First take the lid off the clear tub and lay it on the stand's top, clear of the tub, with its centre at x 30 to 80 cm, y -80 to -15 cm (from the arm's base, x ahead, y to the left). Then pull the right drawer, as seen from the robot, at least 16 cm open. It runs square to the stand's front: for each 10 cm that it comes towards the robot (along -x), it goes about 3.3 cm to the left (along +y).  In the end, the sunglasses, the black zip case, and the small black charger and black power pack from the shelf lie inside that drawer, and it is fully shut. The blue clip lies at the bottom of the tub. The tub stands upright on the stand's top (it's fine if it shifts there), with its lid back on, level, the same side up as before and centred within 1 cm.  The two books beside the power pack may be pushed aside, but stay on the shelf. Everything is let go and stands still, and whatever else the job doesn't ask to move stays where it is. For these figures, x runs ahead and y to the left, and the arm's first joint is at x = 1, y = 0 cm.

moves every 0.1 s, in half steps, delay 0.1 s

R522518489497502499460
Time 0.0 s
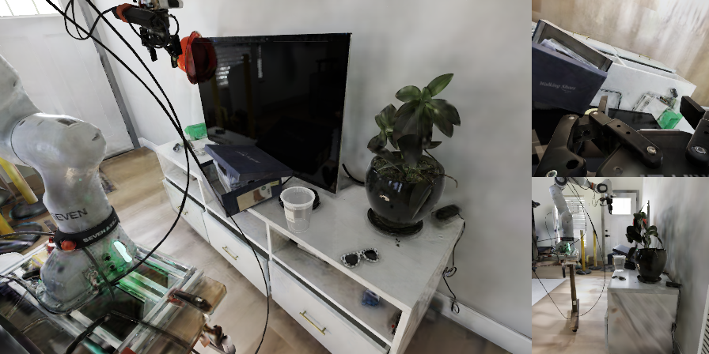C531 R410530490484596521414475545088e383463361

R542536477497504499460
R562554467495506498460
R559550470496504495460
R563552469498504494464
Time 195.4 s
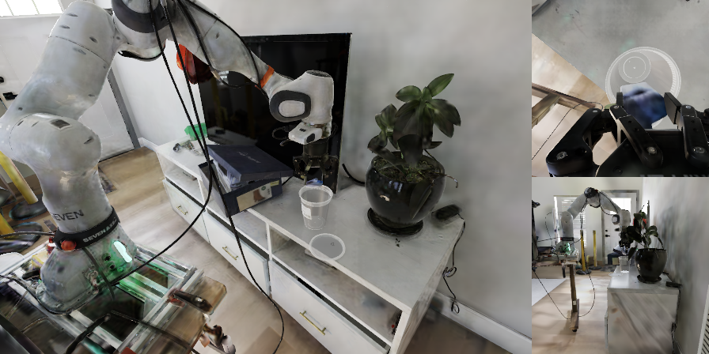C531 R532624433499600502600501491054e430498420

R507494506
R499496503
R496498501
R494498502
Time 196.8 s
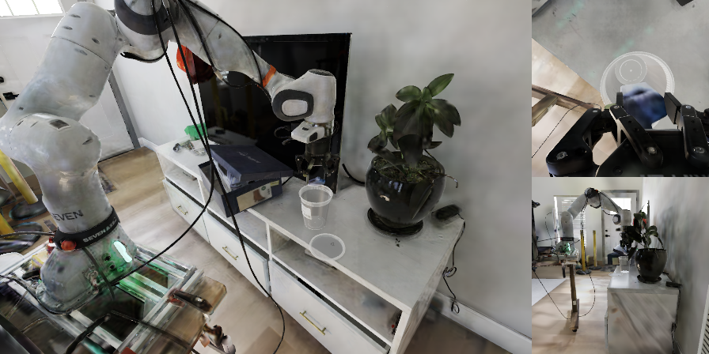C531 R532625434498600503600502491054e432499420

R503570497
R511572496500500494490
R514570497502500493490
R516562498502500493490
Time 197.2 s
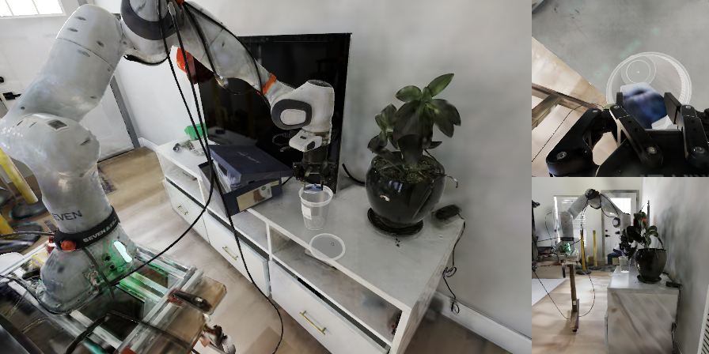C531 R530632434497600502600503491054e433502420

R517554500503498492490
R520546501504498494490
R520542503504498494490
R522538502504498494490
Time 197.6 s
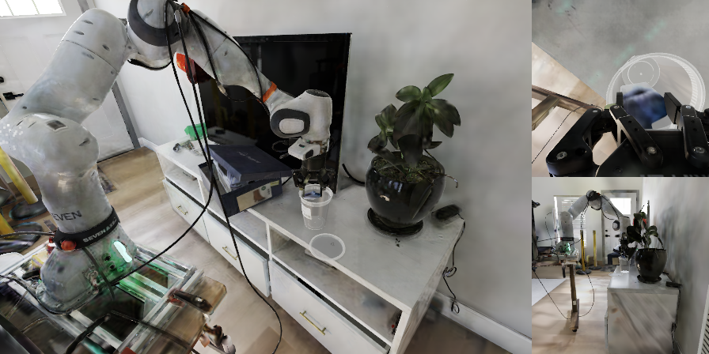C531 R529638433497600502599503490054e434504421

R524538501503498492490
R525538503503498492490
R525540503502498493490
R525534503502498495490
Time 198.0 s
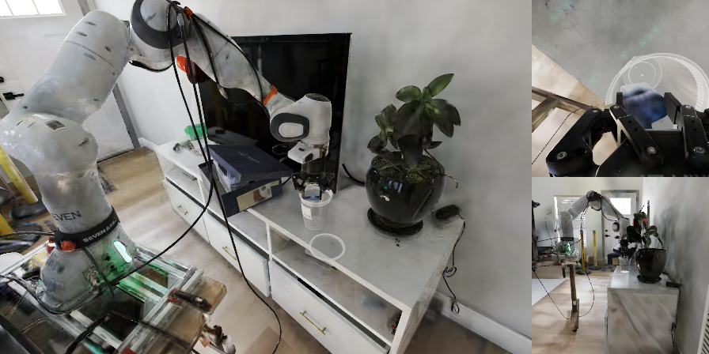C531 R529640433497600502599503490054e435505421

R525528503502498495490
R525524503504498494490
R525520503504498494490
R522520502504498494490
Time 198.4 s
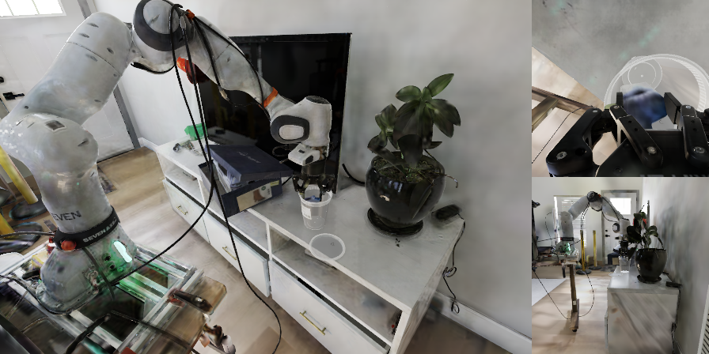C531 R530641433497600502599503490054e436507422

R522520502504498494490
R520518501502498495490
R515514500
R509508501
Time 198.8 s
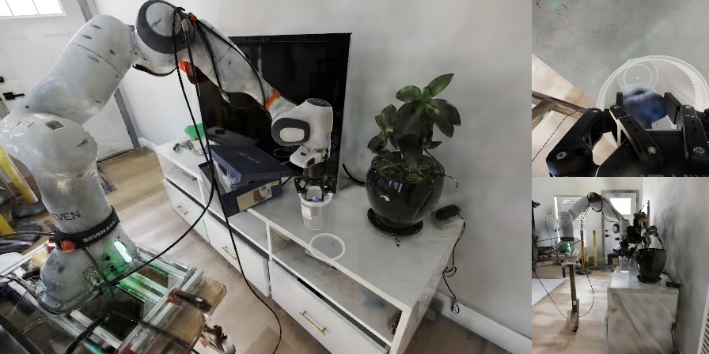C531 R532643433499600503600501491054e437508422

R505502502
hold
R498494501
R497496499
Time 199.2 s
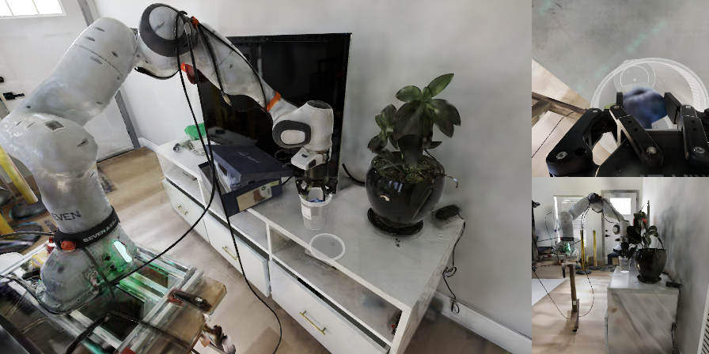C531 R533644434500600503600500492054e437510423

R497496499
R497496497
R497496497
R496496500
R496496500
R496496500
R496496500500500500514
R496496500500500500511
R496496500500500500511
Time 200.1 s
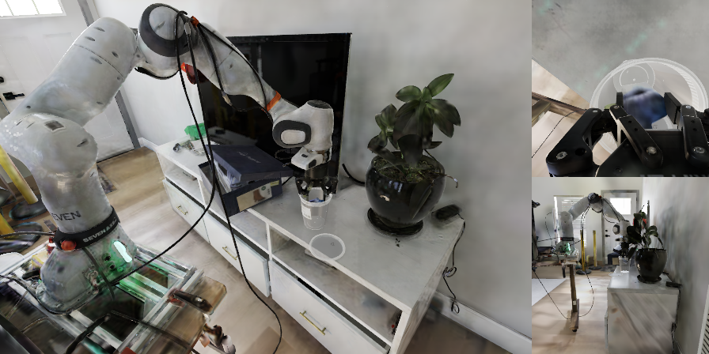C531 R533644434500600503600500492061e437510423

R496496500
R495498498
R495500498
R495500498
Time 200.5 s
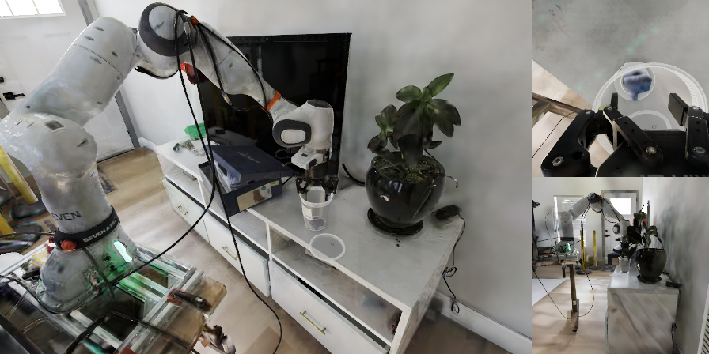C531 R533644434500600504600500491065e437510423

R495500498
R496500500
hold
hold
